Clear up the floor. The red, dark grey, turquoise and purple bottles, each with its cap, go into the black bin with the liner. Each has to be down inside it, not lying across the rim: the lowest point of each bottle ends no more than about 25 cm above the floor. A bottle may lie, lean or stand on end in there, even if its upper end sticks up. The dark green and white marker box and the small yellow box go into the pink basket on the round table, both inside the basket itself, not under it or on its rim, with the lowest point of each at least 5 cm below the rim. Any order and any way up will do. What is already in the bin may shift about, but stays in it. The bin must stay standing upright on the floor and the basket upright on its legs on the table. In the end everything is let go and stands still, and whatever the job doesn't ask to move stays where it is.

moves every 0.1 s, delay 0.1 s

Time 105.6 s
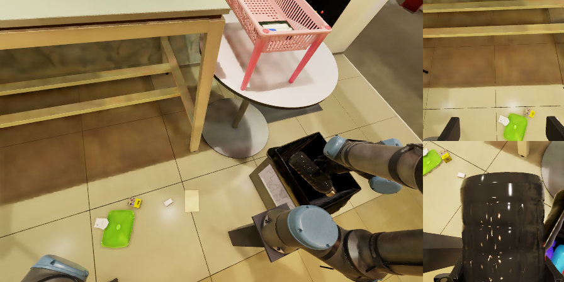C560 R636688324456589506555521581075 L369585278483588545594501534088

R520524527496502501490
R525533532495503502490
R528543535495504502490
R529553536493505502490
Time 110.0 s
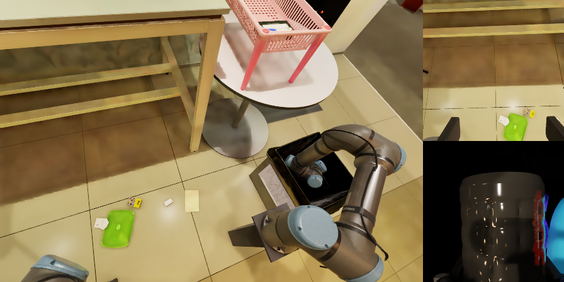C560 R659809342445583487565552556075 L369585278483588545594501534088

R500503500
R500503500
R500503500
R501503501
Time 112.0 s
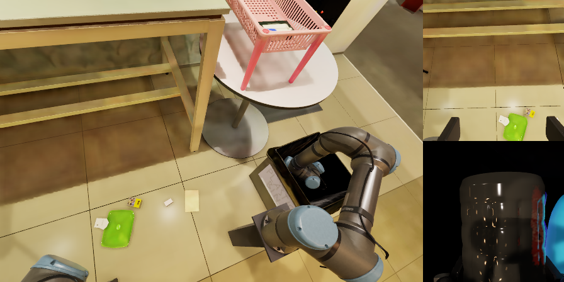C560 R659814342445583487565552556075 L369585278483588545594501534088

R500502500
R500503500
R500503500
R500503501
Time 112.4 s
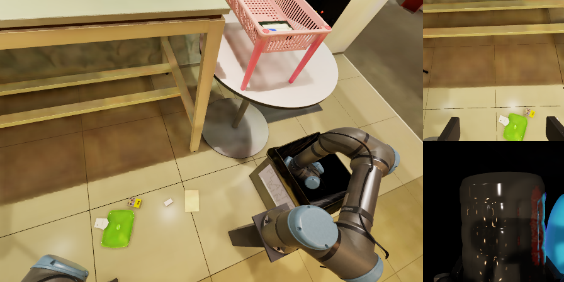C560 R659815342445583487565552556075 L369585278483588545594501534088

R500502500
R500503500
R500503500
R500503500
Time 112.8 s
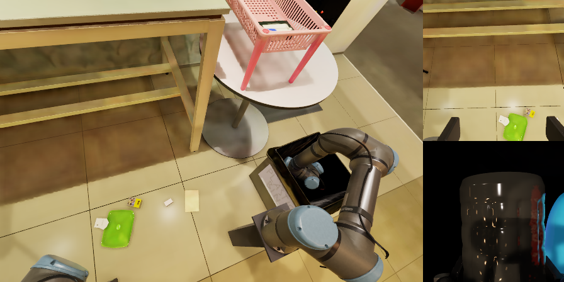C560 R659816342445583487565552556075 L369585278483588545594501534088

R500502500
R500501501500500500514
R500500501500500500512
R500499501500500500512
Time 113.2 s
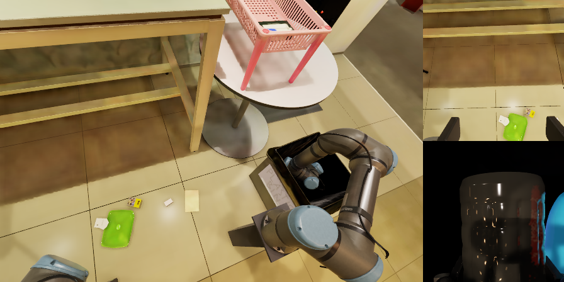C560 R659816342445583487565552556077 L369585278483588545594501534088

R500500500500500500509
hold
hold
R500499500
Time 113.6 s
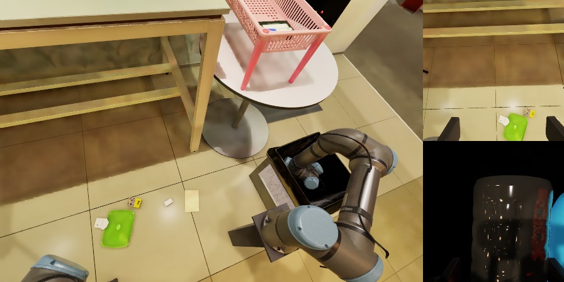C560 R659816342445582487565552556087 L369585278483588545594501534088

hold
R501493500
R503486502
R505471502
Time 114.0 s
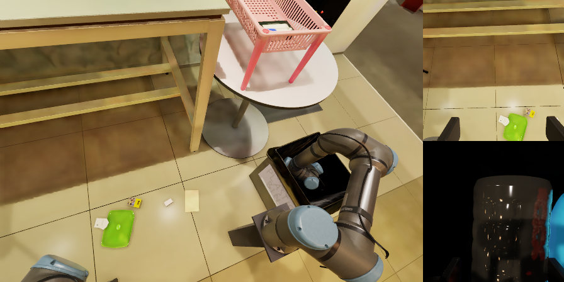C560 R659815342445582487565552556087 L369585278483588545594501534088

R506461502
R505447501501498499500
R504441501502497499500
R500436500503496499500
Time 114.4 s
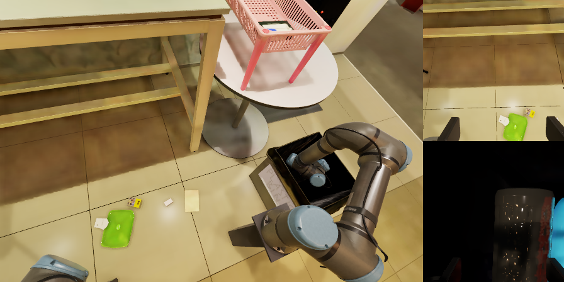C560 R660801342445583487564552557087 L369585278483588545594501534088

R499436501504496499500
R497436500503496498500
R498436501503496498500
R498436501503496498500
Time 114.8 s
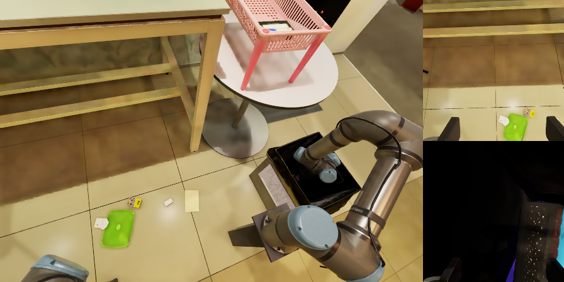C560 R660778342447584487562548561087 L369585278483588545594501534088

R499435501503496499500
R500435501503496499500
R500435502503496499500
R498436501503496499500
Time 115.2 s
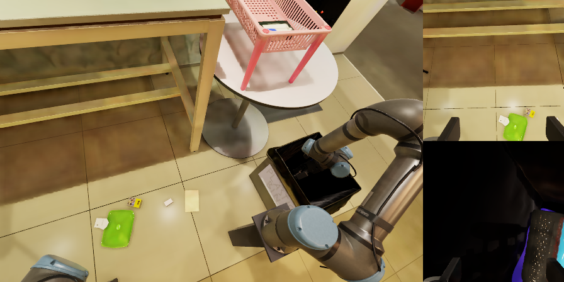C560 R659755342449585488560545566087 L369585278483588545594501534088

R497436501503496499500
R495436500503496499500
R493437499503495498500
R488438498504494498500
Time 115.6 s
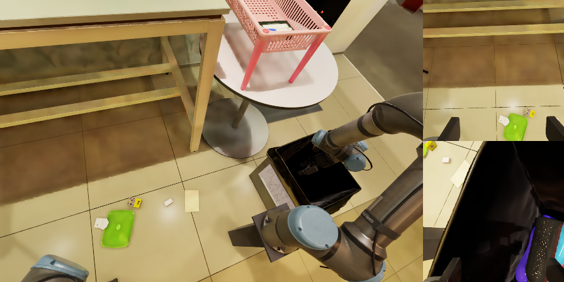C560 R658732342451586489557542570087 L369585278483588545594501534088

R485438497505493497500
R478441495506492497500
R473442494506491497500
R470452492506491497500
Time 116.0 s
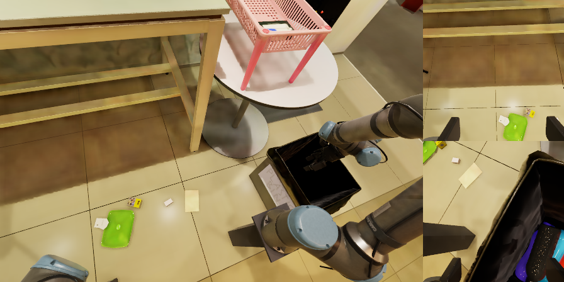C560 R652711341455589490552535578087 L369585278483588545594501534088

R470459491506491496500
R474473491506493496500
R478479492505494497500
R488490496503497499500
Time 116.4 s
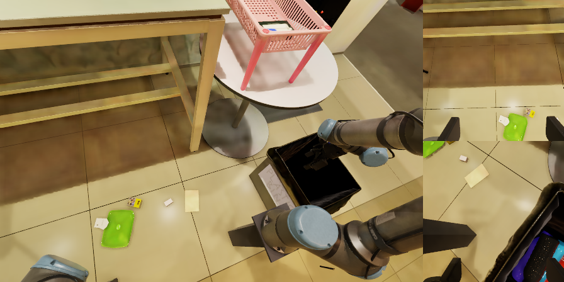C560 R642697338459591492545527585087 L369585278483588545594501534088

R494495498
hold
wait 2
R496503502
R488509509500498499500
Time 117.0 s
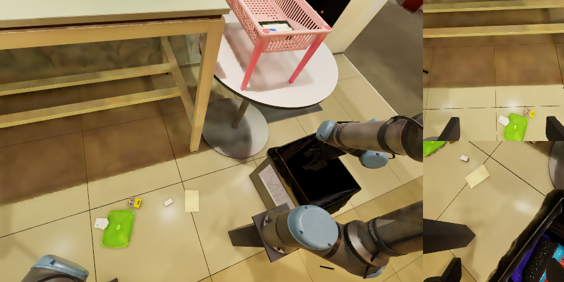C560 R640695337460591493544526586087 L369585278483588545594501534088

R474519519500497498500
R459529527500496497500
R444537530500496497500
R431541528500495497500
